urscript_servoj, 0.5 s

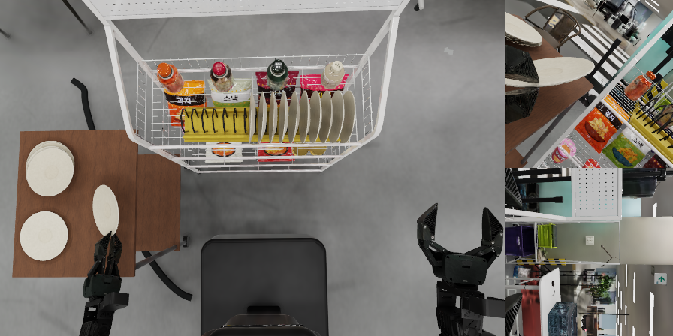R joints 85 -25 -43 -152 -48 -15 -10, 319 -410 365, 100 -10 -1, -10 -100 0, 94. L joints 78 23 27 -120 -12 -17 7, 220 433 94, 92 4 -39, -26 -69 -67, 4. Camera 313 -10 1097, 10 3 -99, -1 -100 -4
servoj([1.4812, -0.4439, -0.7518, -2.6454, -0.8297, -0.2617, -0.1831]) # right
rq_move(0) # right
servoj([1.3602, 0.4086, 0.4729, -2.0887, -0.2030, -0.2924, 0.1174]) # left
rq_move(244) # left

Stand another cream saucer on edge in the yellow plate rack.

servoj([1.0106, 0.4949, -0.0221, -2.0908, -0.0730, -0.3279, 0.2012]) # left
rq_move(255) # left
